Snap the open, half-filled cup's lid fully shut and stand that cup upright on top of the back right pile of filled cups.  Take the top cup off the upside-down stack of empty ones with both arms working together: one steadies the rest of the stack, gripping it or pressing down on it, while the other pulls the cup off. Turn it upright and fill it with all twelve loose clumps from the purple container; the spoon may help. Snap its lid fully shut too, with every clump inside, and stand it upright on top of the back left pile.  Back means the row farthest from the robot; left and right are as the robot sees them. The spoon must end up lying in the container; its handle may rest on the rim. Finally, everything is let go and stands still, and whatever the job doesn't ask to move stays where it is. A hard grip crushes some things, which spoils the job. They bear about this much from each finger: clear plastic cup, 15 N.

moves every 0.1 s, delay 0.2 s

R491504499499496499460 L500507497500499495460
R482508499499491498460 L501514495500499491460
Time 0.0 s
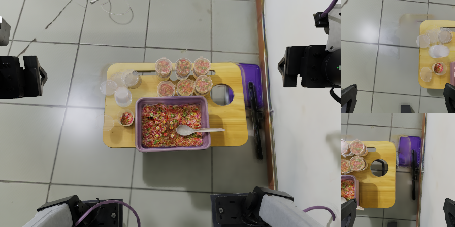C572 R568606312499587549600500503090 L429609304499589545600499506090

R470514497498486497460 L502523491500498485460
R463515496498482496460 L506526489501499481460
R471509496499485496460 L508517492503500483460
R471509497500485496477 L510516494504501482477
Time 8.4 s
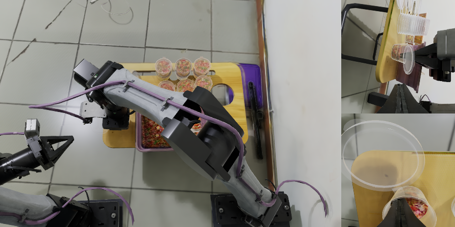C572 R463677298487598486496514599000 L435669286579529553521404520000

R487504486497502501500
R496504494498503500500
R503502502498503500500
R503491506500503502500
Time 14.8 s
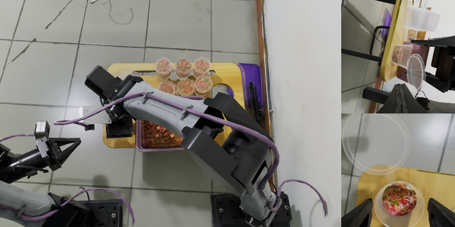C572 R460675296463593492483502599056 L439674285583525549515404523000

R500500500500500500495
hold
hold
hold
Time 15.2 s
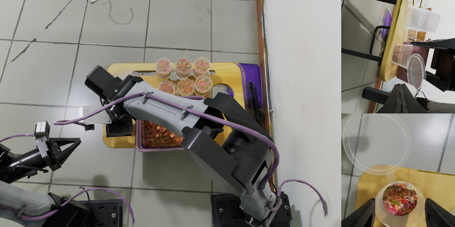C572 R460675296463593492483502599051 L439674285583525550514404524000

hold
L510497503501503501500
L520495506501506502500
L524489509503504499500
L521485511504500497500
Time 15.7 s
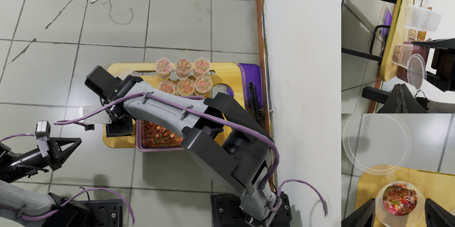C572 R460675296463593492483502599051 L440674286584525548515404524000

L510488509504496497500
L510490510503494494500
L510491510503493492500
L512491510502493490500
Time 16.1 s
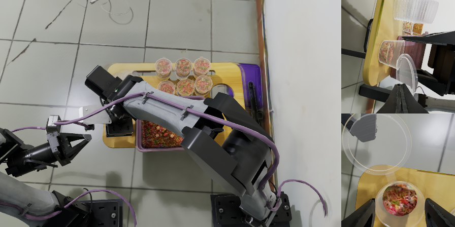C572 R460675296463593492483502599051 L447671287587522544514403522000

L509494508502494492500
L507497507501496493500
L507499506501498495500
L508500505501499496500
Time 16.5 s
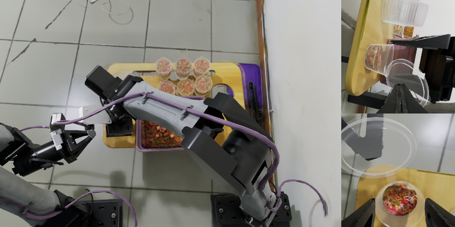C572 R460675296463593492483502599051 L451668290586515548506402520000

L508500505501499496500
L507500505501499496500
L506501505500499496500
L503501504
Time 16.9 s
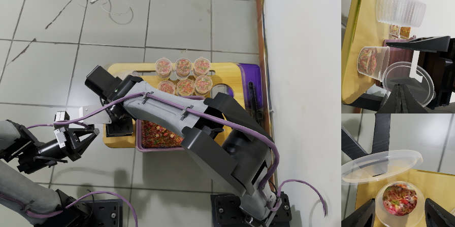C572 R460675296463593492483502599051 L453668291587512548503402519000

L501501503
L499501502
L499502501
L499502501
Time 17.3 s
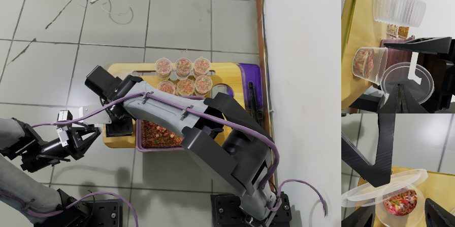C572 R460675296463593492483502599051 L455668292587510547501402519000

L499502501
hold
hold
hold
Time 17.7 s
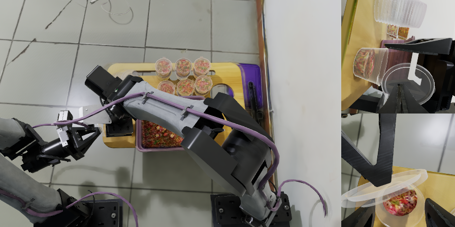C572 R460675296463593492483502599051 L455668292587510548500402520000

hold
R500500500500500500516 L500500500501500501490
R500500500500500500516
R500500500500500500510
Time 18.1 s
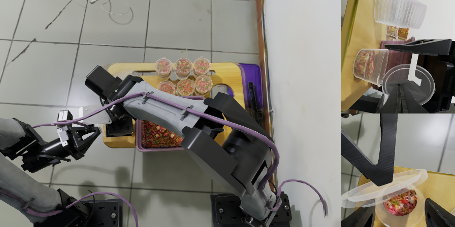C572 R460675296463593492483502599054 L455668292587509548499402520000

hold
hold
hold
R498485502502500503500
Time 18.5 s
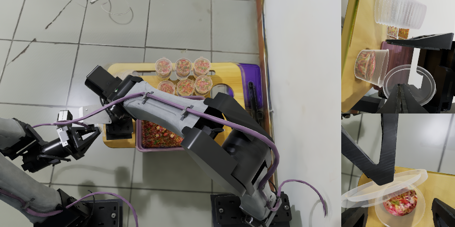C572 R460675296463593492483502599066 L455668292587509548500402519000

R496470503505500506500
R496466503505500507500
R494452505507500510500 L498493499501500503500
R494446505508500511500 L497486499503499505500
R495453504507500509500 L497486499504499506500
R497467502505500506500 L502493501502504505500
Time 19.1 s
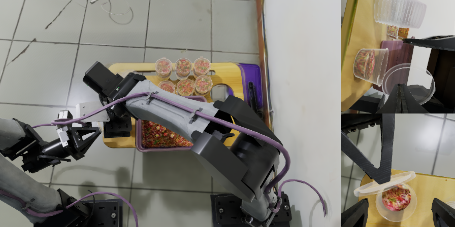C572 R459668297459591496483497599066 L455667292587510549501402518000

R498480501503500504500 L508500503500508504500
R501488500 L512505504500512505500
R501490499 L513506506502515508500
R501490499 L512509507504518511500
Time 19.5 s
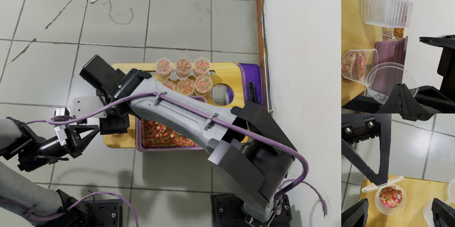C572 R457660298454589499483492598066 L455664293587512547506401515000

R501489499 L512511507504520512500
R501490500 L511513506504521514500
R501493500 L509515503503521514500
R502498499 L505514500502515511500
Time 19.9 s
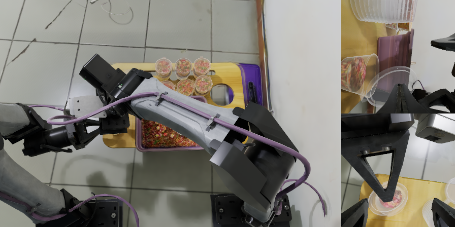C572 R457659298453588500483491598066 L459665295592517534515402510000

R502502499 L503514499501513509500
R502503499 L503515498499511508500
R502503498 L503513499499510507500
R502503498 L503514499498508504500
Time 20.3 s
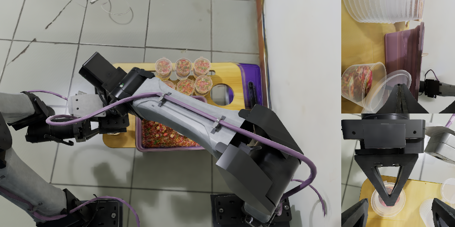C572 R457657298451587501484490598066 L462668297594528519528404503000

R501503499 L502515499496505502500
L501516499495504500500
L502514499496503500500
L501511499497503501500
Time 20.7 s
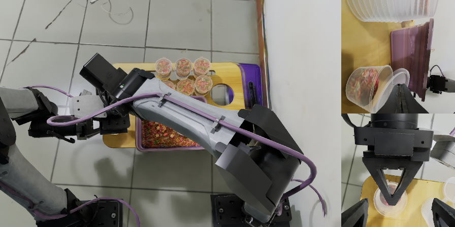C572 R458657298452588500484490598066 L462671297594531513531405502000

L501508498498503501500
L500506499499503501500
L500506499
L501506499
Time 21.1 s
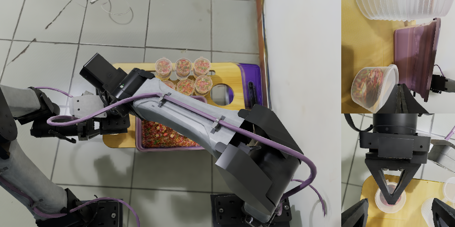C572 R458657298452588500484490598066 L463672297595530511530405504000

L501506498
L501504498
L501502499
hold
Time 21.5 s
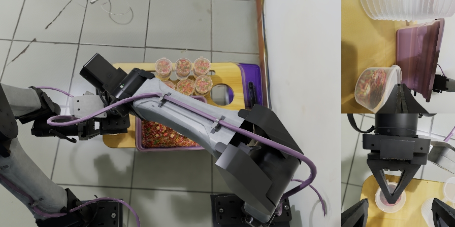C572 R458657298452588500484490598066 L463673297595531510530405504000

hold
hold
hold
hold
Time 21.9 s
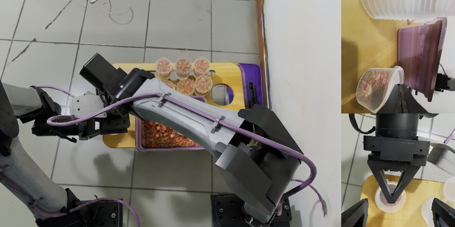C572 R458657298452588500484490598066 L463674297595531509531405503000

hold
L495492497502496501500
L490484494504493502500
L482480490505488502500
L474480491505484503500
L468484488503480501500
L466488483501478500500
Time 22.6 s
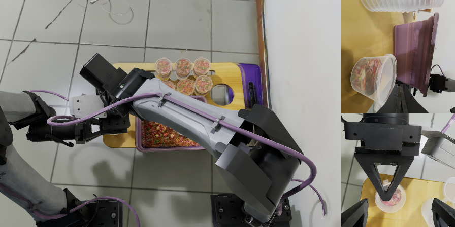C572 R458657298452588500484490598066 L461671294594532513531405504000

L465490482500477499500
L465490483500477500500
L471490492506487503500
L477490499512496507500
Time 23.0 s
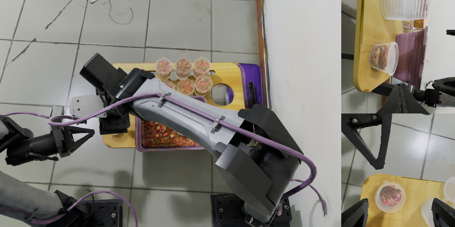C572 R458657298452588500484490598066 L448667290586531540528405513000

R500515499498504498500 L482491507517505510500
R499527497496508496500 L483492511519507511500
R500531497495509495500 L488495509515506508500
R503538495494507493500 L490495507514506507500
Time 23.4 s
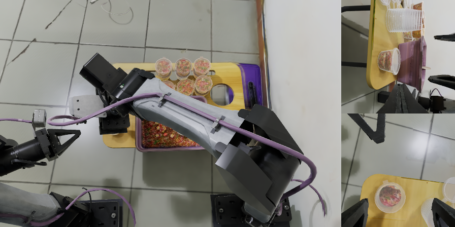C572 R457657298452588501484490598066 L441665289582532548532406507000

R505535495495505493500 L490495507513506507500
R505531496496503493500 L489495508513506507500
R504524496497502495500 L493496505510504505500
R504522496498501495500 L495497503508503504500
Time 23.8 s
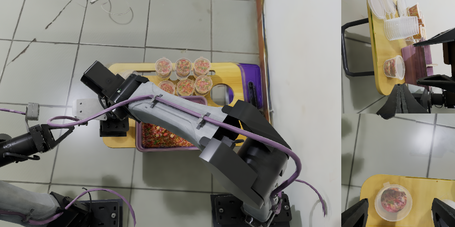C572 R457666298456590499490496599066 L436664293582532547542410488000

R504519496498501496500 L496497503507503503500
R505520495498501495500 L494497504507503504500
R505521494497501495500 L494497504506503504500
R506522494497501494500 L496497503506503503500
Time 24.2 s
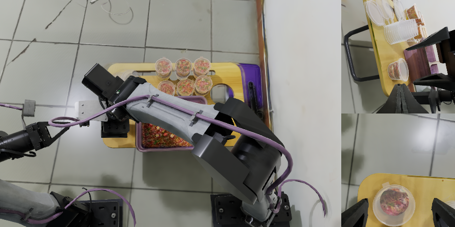C572 R458669298458591498490497599066 L433664295582532547545413479000

R506522494497501494500 L496497503505502503500
R506521494497501495500 L496498503505502502500
R505517495498501496500 L498498502504502502500
R505513495498501496500 L499498501
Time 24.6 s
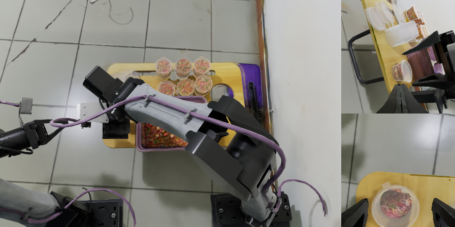C572 R458673297460592497491499600066 L432663296582532547548417473000

R505512495498501496500
R505512495498501496500
R505511495498500496500
R504511495499500497500
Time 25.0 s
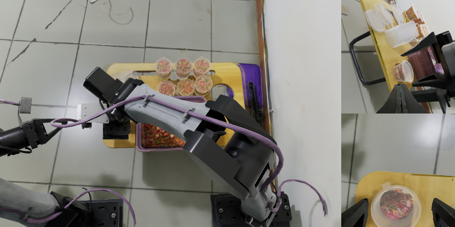C572 R458674297460592497491500600066 L431663297583532546549418470000

R504509496499500497500
R504507497
R502503499
R502502499
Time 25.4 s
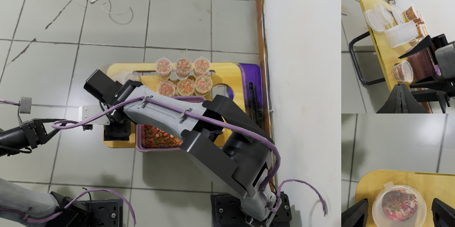C572 R459676296462592496491501600066 L431663297583532546549418470000

R502501499
hold
hold
hold
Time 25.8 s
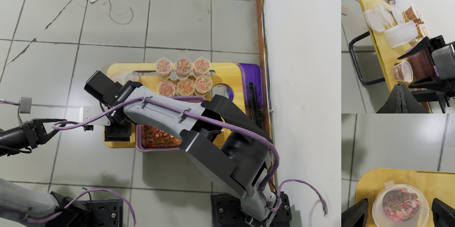C572 R459677296463593496491501600066 L431663297583532546548418470000

hold
R500499500500500500495 L500500501500500500509
R499499500500500500495
R499499500500500500495
R499499500500500500495
R499499501500500500495
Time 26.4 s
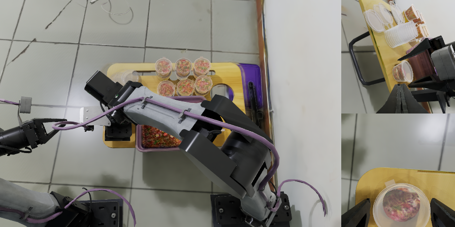C572 R460677296463593495491501600061 L431663297583532546549418469000

R499499501500500500495
R499499501500500501495
R498498501500500501495
R498498501500500501495
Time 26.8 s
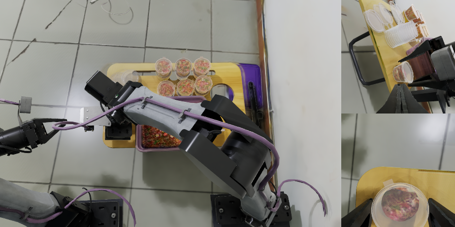C572 R460677296464593495491502600056 L431663297583532546549418469000

R498499501500500501495
R498499501500500501495
R497490502501500502509 L500500500504499506500
R496481502502500503500 L500500500507498512500
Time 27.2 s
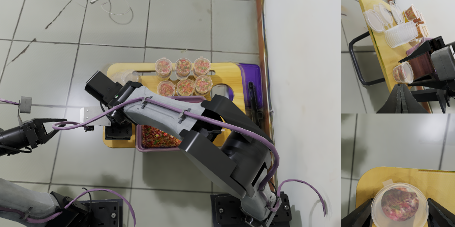C572 R460677296464593495491502600054 L431663297583532546549418469000

R495467504504500505500 L500500500510498516500
R493453505505500508500 L499500501512498519500
R492449505506500509500 L498503502510498516500
R494441509507502510500 L498505502510498516500
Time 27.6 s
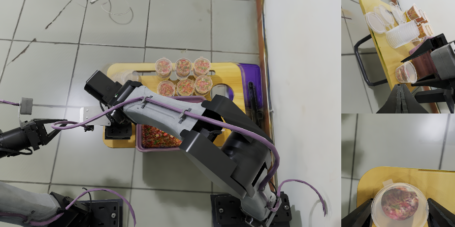C572 R460676296464593495491502600054 L432662296579537549556425466000

R499441510507503510500 L498506503510498517500
R502450509505503508500 L498505503509498515500
R514460513503510505500 L497504504511498517500
R524470519501518503500 L497505504512498519500
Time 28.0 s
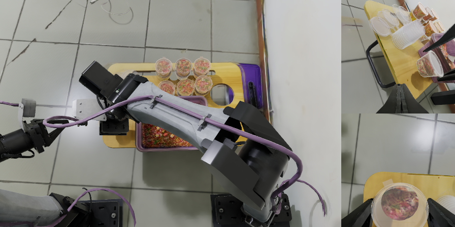C572 R458663297457590500492496600054 L433662296572543554567437460000

R537478525500524501500 L499505504514497521500
R544483526499526500500 L498505506516497522500
R546487524499527499500 L496505509517497522500
R545488524499527499500 L495505510518496522500
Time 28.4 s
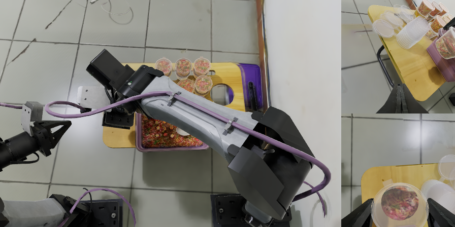C572 R464655302455589507507496600054 L434662296564548560576453456000

R545488523499527500500 L497504511519497521500
R546487524499527500500 L498503513520497521500
R547487524499528500500 L498502515519497519500
R546487523499527499500 L498501516519497517500
